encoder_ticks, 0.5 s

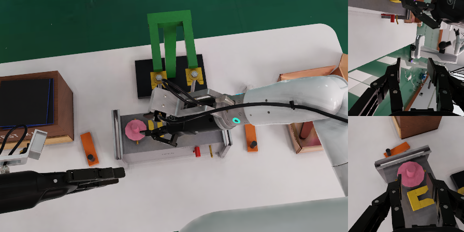R joints 90 -74 -44 51 -97 -70 30, 518 72 203, 18 69 -70, 97 -25 1, 39. L joints -86 34 66 -43 37 88 -72, 385 138 277, 15 -88 -44, 8 -43 90, 43. Camera 253 27 980, 34 -3 -94, -8 -100 0
3075,1201,1547,2625,949,1251,2388,39,1074,2432,2794,1563,2470,3049,1224,43

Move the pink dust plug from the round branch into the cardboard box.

3069,1129,1540,2518,936,1302,2337,38,1074,2432,2794,1563,2470,3049,1224,43
